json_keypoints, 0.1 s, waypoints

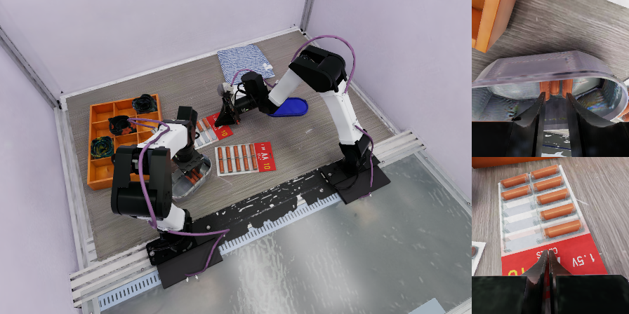R 363 39 21, 13 96 -25, 98 -17 -13, 0. L 196 200 41, 21 7 -98, 34 -94 1, 23. Camera -265 248 873, 47 -21 -86, -42 -91 0
{"right": {"points": [347.1, -75.7, 51.0, 352.9, 41.0, 21.9, 372.5, 37.6, 19.4]}, "left": {"points": [171.5, 191.4, 158.2, 203.6, 179.5, 41.2, 189.0, 219.9, 40.9]}}

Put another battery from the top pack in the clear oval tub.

{"right": {"points": [336.2, -82.2, 33.4, 341.0, 32.5, -3.2, 360.2, 28.6, -7.3]}, "left": {"points": [168.1, 192.3, 157.7, 201.6, 183.4, 40.9, 186.3, 223.1, 41.2]}}
